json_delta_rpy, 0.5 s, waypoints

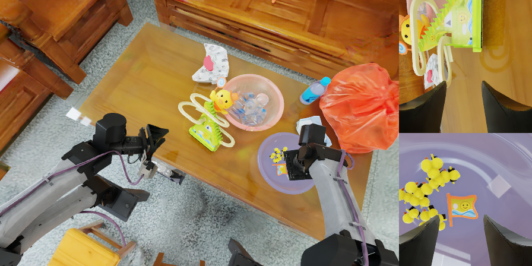R 396 -265 272, 17 -31 -94, -87 -49 1, 55. L 272 197 365, 52 -69 -50, -57 16 -81, 44. Camera 151 -3 986, 29 14 -95, 44 -90 0

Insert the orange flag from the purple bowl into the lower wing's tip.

{"right": {"position": {"x": -1.6, "y": 3.2, "z": -19.9}, "rotation": {"roll": 0.2, "pitch": 0.1, "yaw": 0.6}, "grip": 0.64}, "left": {"rotation": {"roll": 0.0, "pitch": 0.0, "yaw": -0.1}, "grip": 0.49}}
